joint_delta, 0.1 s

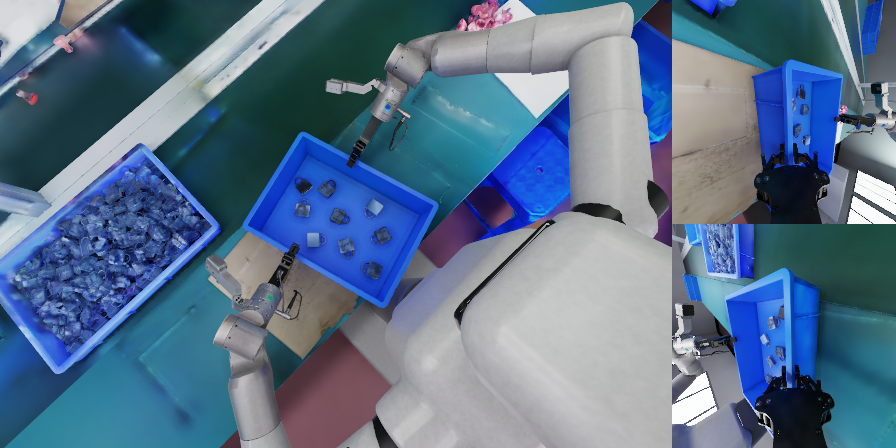R joints 84 51 -114 -82 122 52 19, 394 -138 116, -10 72 -69, 19 -67 -72, 15. L joints 12 51 6 -121 -136 42 45, 326 138 113, 30 -66 -70, 20 -67 72, 16. Camera 203 108 912, 13 -12 -98, -70 -72 0

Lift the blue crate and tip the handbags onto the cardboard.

R532495511506533534478485 L450524494496426491543484
